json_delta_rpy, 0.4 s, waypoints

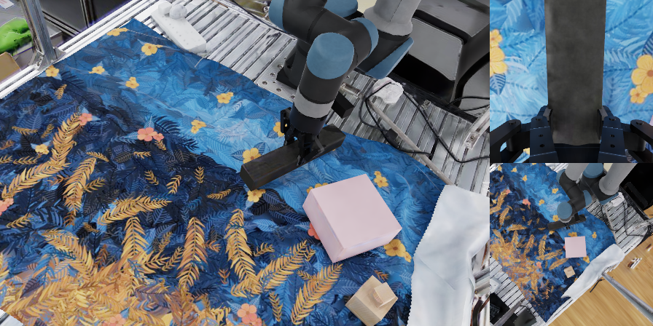R 301 97 60, -1 0 -100, 43 90 0, 37. Camera 913 215 776, -57 -22 -79, -51 85 13

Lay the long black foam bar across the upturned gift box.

{"arm": {"position": {"x": 1.7, "y": 0.5, "z": 49.4}, "rotation": {"roll": 0.0, "pitch": -0.2, "yaw": 0.0}, "grip": 0.00}}
